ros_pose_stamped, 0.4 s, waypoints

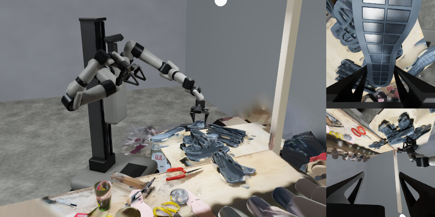R 274 -251 451, 78 3 -62, 0 100 4, 89. L 545 -16 162, 4 -17 -98, -100 -7 -2, 63. Camera 891 -1668 861, -31 89 -34, 94 33 0
right_pose: {position: {x: 0.2737, y: -0.2510, z: 0.4508}, orientation: {x: 0.007, y: 0.901, z: 0.019, w: 0.434}}
right_gripper: {position: 0.0892}
left_pose: {position: {x: 0.5448, y: -0.0161, z: 0.1618}, orientation: {x: 0.729, y: -0.679, z: 0.071, w: 0.050}}
left_gripper: {position: 0.0626}

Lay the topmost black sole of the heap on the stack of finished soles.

right_gripper: {position: 0.0898}
left_pose: {position: {x: 0.4177, y: 0.0353, z: 0.1651}, orientation: {x: 0.594, y: -0.804, z: 0.000, w: -0.017}}
left_gripper: {position: 0.0220}
